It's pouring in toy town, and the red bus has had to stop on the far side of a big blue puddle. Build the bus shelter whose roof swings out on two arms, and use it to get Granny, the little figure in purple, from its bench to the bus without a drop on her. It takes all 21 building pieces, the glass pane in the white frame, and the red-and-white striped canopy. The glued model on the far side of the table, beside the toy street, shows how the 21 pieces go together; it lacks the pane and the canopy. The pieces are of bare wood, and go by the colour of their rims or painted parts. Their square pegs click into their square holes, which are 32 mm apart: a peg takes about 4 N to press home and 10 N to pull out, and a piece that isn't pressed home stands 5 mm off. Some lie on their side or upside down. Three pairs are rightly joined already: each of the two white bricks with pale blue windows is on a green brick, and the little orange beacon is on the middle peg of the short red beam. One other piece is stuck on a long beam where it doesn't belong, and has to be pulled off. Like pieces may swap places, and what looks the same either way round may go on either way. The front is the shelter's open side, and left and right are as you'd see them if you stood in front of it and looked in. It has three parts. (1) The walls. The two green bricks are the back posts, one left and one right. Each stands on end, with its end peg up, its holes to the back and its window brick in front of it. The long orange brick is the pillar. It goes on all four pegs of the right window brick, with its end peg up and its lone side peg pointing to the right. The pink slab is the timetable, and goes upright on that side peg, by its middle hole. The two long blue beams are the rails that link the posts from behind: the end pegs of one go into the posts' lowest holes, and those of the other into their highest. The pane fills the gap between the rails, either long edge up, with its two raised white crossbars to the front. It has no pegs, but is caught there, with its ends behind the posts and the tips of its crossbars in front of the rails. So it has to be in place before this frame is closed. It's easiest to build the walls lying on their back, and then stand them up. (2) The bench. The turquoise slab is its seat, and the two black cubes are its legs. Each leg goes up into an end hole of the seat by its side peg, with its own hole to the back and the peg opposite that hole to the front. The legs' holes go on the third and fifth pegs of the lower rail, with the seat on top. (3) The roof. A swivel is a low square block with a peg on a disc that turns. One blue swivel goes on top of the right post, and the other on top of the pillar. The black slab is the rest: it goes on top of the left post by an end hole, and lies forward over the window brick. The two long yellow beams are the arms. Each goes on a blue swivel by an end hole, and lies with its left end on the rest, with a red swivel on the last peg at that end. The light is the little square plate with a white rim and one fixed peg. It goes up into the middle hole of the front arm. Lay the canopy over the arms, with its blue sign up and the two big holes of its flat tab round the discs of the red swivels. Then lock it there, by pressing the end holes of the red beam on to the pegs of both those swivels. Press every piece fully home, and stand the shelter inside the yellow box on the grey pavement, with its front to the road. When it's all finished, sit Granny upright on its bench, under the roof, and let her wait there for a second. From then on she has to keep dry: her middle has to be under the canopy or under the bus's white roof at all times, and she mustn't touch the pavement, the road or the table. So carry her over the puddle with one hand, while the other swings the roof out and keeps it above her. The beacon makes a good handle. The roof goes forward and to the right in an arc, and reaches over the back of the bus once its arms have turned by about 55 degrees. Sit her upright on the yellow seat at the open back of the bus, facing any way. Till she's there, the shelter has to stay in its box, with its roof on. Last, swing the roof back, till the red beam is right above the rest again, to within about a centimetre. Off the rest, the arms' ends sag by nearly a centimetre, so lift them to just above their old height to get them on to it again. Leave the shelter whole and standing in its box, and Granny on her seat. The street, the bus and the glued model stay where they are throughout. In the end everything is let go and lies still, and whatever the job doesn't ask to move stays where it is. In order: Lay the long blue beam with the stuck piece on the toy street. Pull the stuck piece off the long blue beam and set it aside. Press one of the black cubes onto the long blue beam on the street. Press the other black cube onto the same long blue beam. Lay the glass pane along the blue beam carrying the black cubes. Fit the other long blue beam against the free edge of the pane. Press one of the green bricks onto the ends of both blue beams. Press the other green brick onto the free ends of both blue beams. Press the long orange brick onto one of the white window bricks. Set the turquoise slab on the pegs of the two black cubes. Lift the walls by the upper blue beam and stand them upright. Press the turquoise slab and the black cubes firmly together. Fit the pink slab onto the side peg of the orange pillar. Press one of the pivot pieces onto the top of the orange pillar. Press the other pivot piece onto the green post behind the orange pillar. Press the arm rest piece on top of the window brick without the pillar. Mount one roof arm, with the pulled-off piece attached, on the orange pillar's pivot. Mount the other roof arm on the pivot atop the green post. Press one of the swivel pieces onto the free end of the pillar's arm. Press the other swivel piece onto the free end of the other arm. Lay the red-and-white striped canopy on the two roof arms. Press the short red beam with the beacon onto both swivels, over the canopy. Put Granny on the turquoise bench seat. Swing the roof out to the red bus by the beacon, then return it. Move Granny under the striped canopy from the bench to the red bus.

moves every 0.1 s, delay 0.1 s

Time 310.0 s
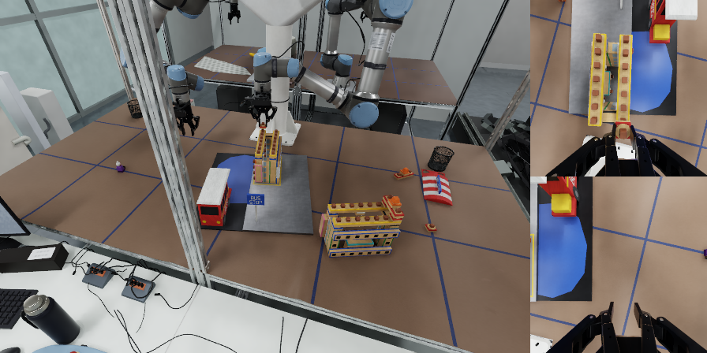C539 R402677548500600499401500510045 L496665548500600498400500509031

hold
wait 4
L500499497501500500490
L500500494502501500490
L500500494
L500500495
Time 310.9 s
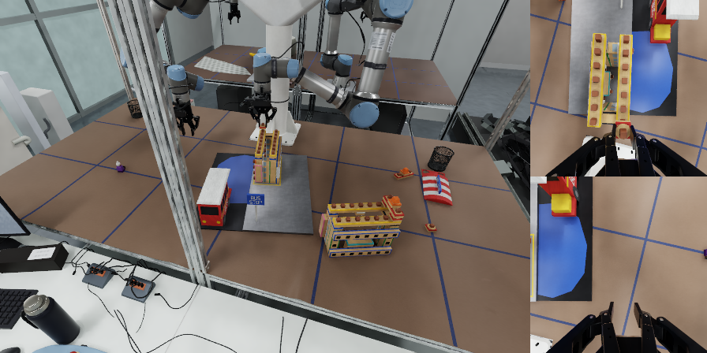C539 R402677548500600499401500510045 L496665547500600499400500509031

L500500497
hold
hold
hold
hold
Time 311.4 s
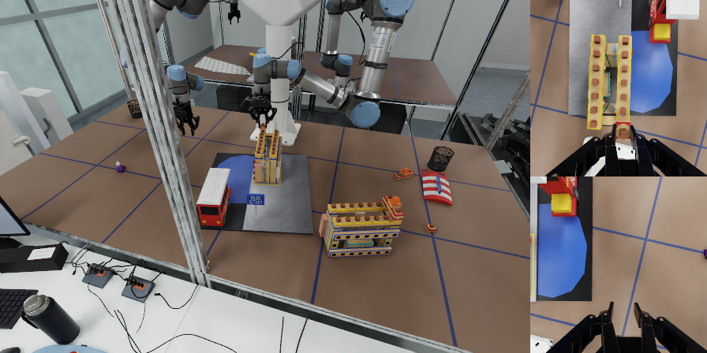C539 R402677548500600499401500510045 L496665546500600500401500510031

hold
L500501500
L500502501
L500502501
L500503501
L500502501
hold
L499501501
L499502501
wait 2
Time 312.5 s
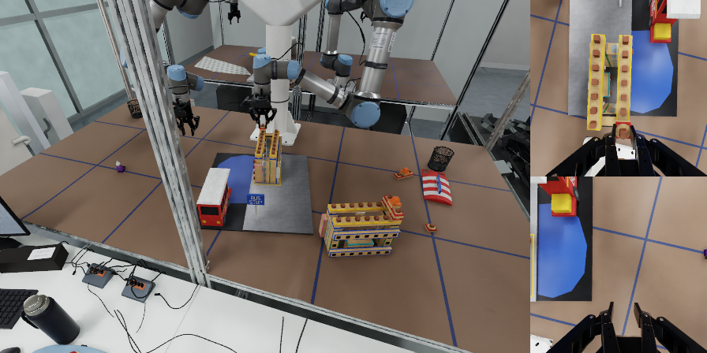C539 R402677548500600499401500510045 L496666546500600500400500510031

L500501500
L500501500
L500502500
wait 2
L500502500
L500502500
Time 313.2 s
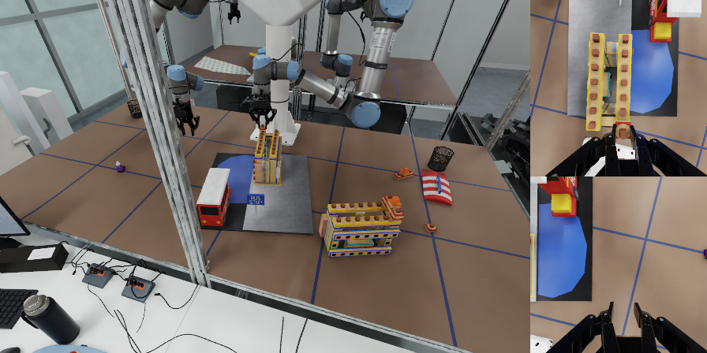C539 R402677548500600499401500510045 L496667546500600500401500510031

L500503500
L500502500
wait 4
L500501500
L500502500
L500503500
L501503500
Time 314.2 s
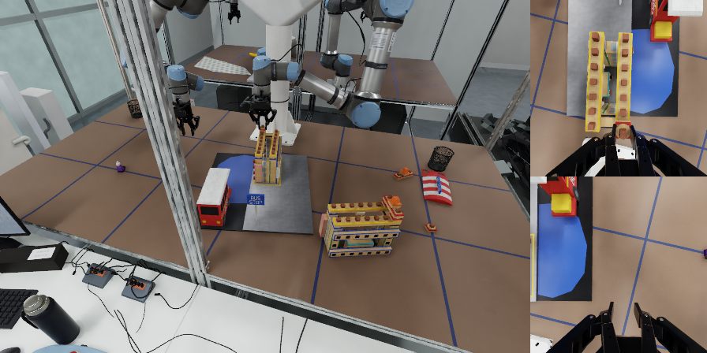C539 R402677548500600499401500510045 L496667546500600500401500510031

L501503500
L501504500
L501504500
L501504500
L501503500
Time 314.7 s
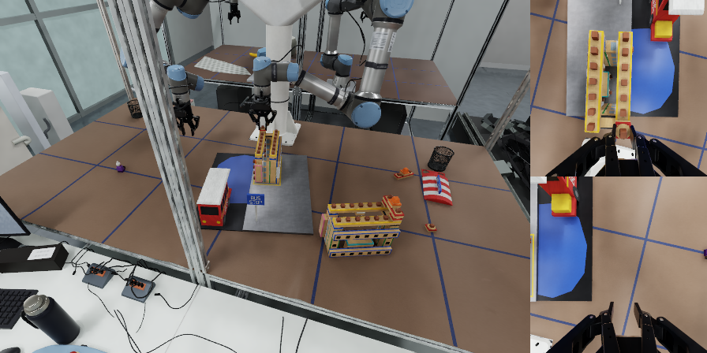C539 R402677548500600499401500510045 L496668546500600500401500510031

L501503500
L501503500
L502503500
L501502500
L502503500
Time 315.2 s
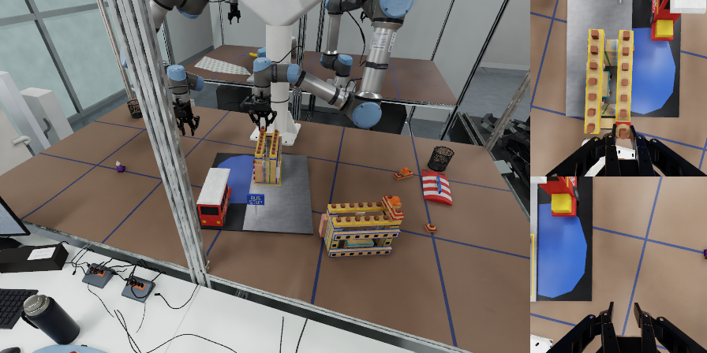C539 R402677548500600499401500510045 L496669546500600500401500510031

L502503500
L500500500
hold
L500499500
L500498500
hold
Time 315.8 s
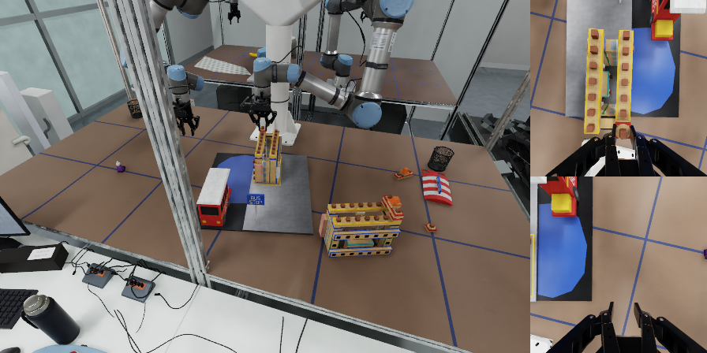C539 R402677548500600499401500510045 L496669546499600500401499510031

hold
hold
hold
L500499500500500501516
L500499500500500501516
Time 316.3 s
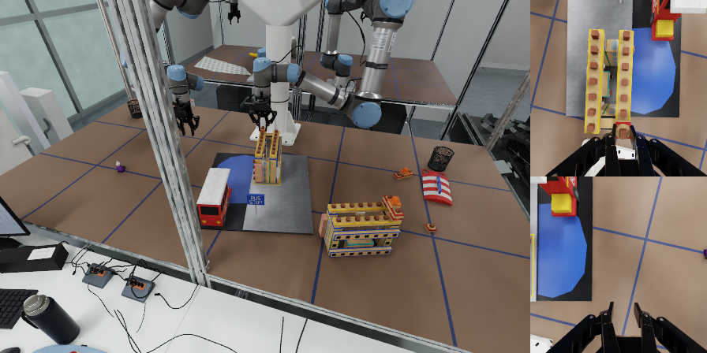C539 R402677548500600499401500510045 L496669546500600500400500510031

L500499500500500501516
L500499500500500501516
L500499500500500500515
hold
hold
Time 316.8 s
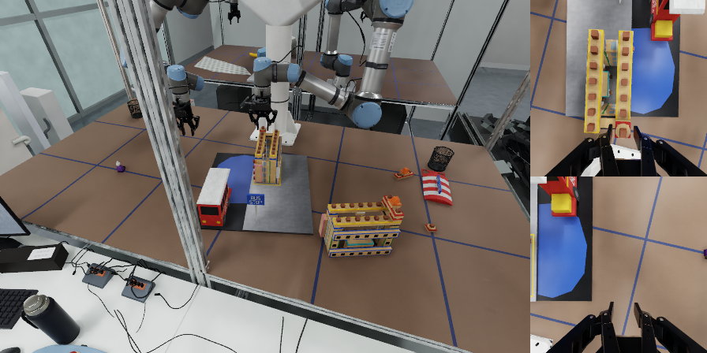C539 R402677548500600499401500510045 L496669546499600500401499510046

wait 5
L500494500
L500487500
L501476499
L502465498
L510465493500500501508
L517468488500500501508
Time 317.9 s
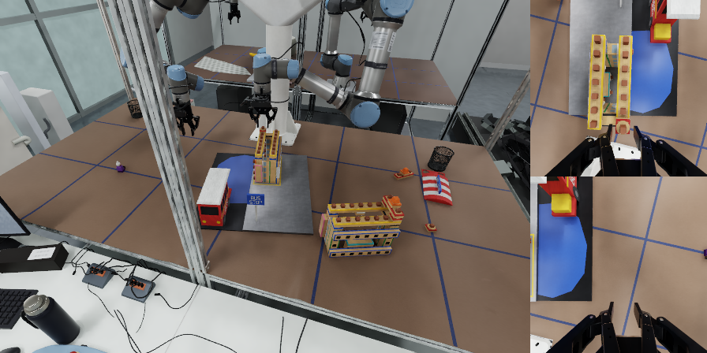C539 R402677548500600499401500510045 L497664546500600500400500510046

L530476479500500501508
L542483470500500500508
L558489459
L570492451500499500500
L579493445
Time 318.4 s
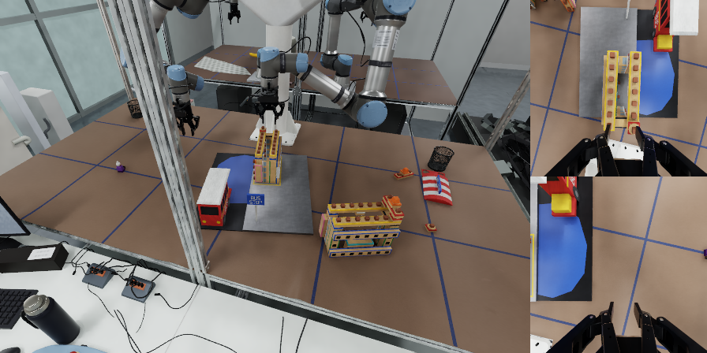C539 R402677548500600499401500510045 L506657539500600500400499510054

L584493441
L587492439500498500500
L588492438
L589492438
L589492438
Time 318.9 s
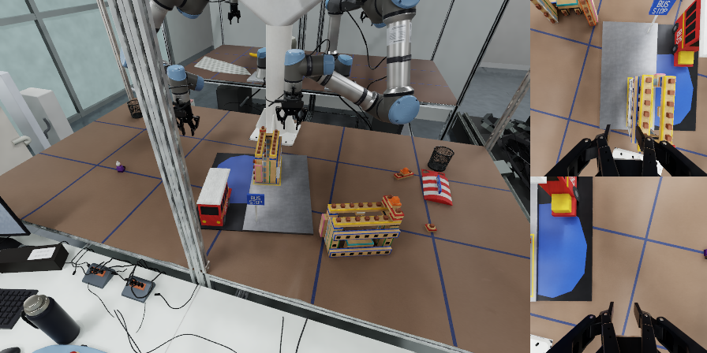C539 R402677548500600499401500510045 L530655520500600500400500508054

L589492438
L590491438500499501500
L590492438
L590493438500498501500
L589499438
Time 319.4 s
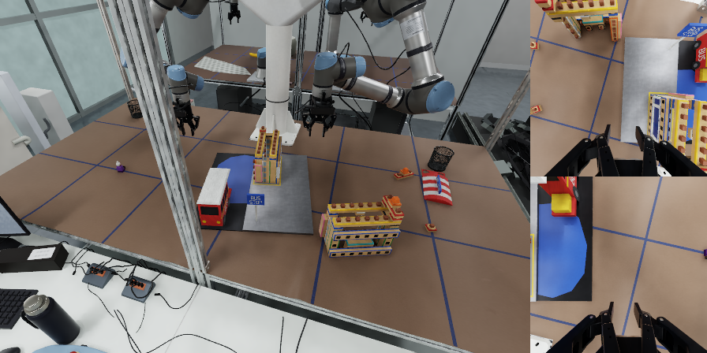C539 R402677548500600499401500510045 L557653501500600500400500507054

L589504439
L588515439
L587523440500498500500
L586531441
L585538442
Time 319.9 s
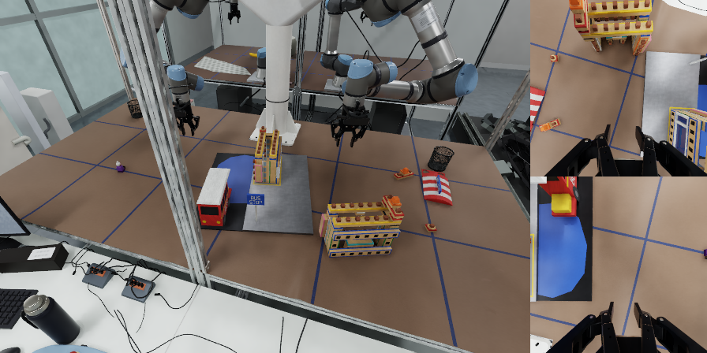C539 R402677548500600499401500510045 L582655482499600500400499506054

L584542442
L583545443
L583546443500499500500
L583547444
L583547444500498500500
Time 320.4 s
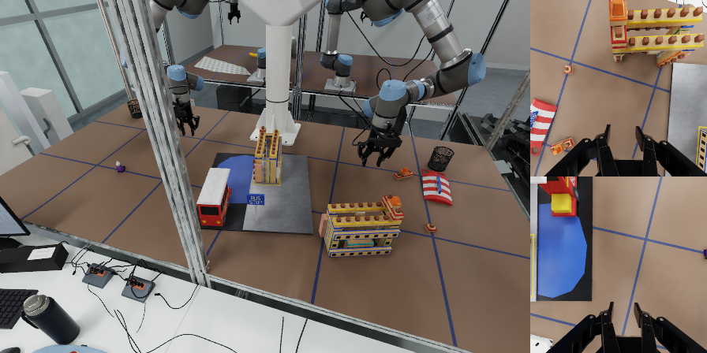C539 R402677548500600499401500510045 L607668464499600500400499505054

L583547444
L583547444
L583547444
L582547444
L581546444500499500500
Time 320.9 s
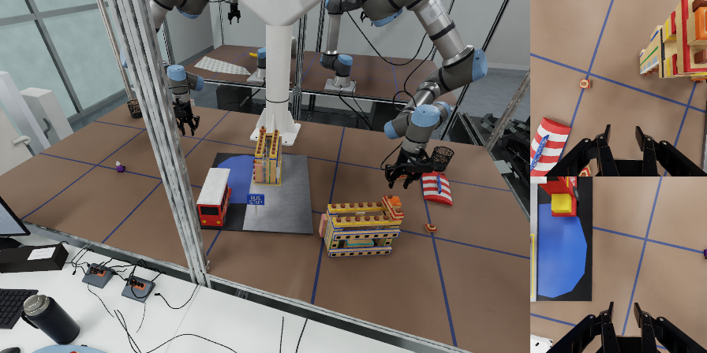C539 R402677548500600499401500510045 L631682447499600500400499503054

L576543448
L571541451
L561535459
L553530464500499500500
L540523473
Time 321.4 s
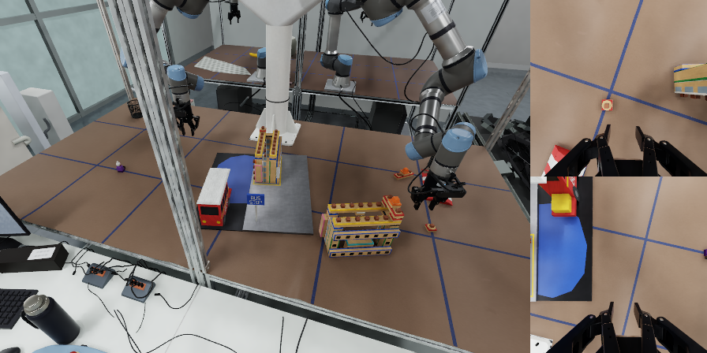C539 R402677548500600499401500510045 L653695431500600500400500502054

L530517480
L520511487
L512506493
L506503496
L503502498
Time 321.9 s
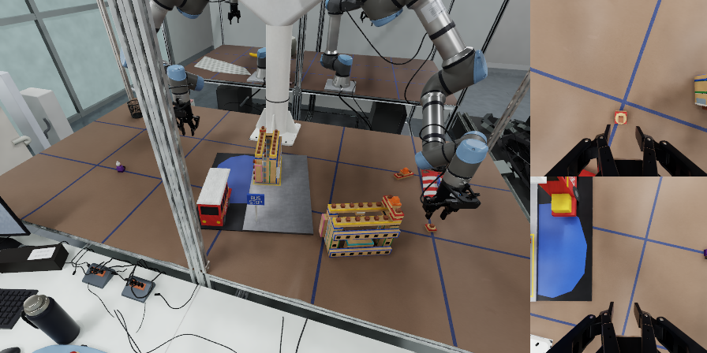C539 R402677548500600499401500510045 L661700425500600500400500501054

hold
hold
hold
hold
hold
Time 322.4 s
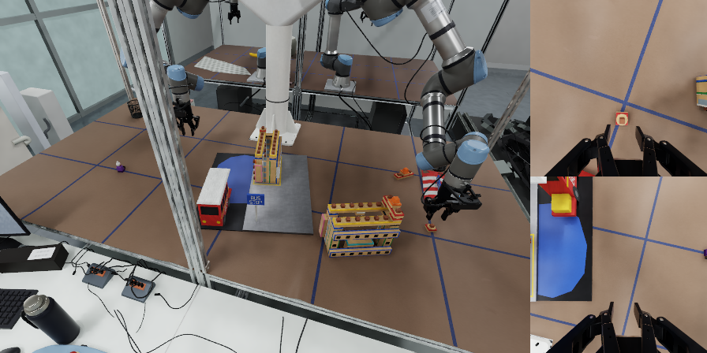C539 R402677548500600499401500510045 L662700425500600500400500502054

hold
L500506501
L500513501
L500523501
L499531501
L499531501
L500529501
L500524501
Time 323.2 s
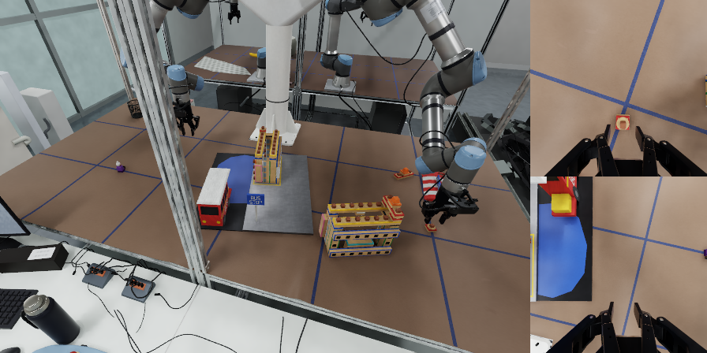C539 R402677548500600499401500510045 L662706425499600500400499501054

L500519500
L499514500
L499510500
L499505500500500499460
L499502500500500499460
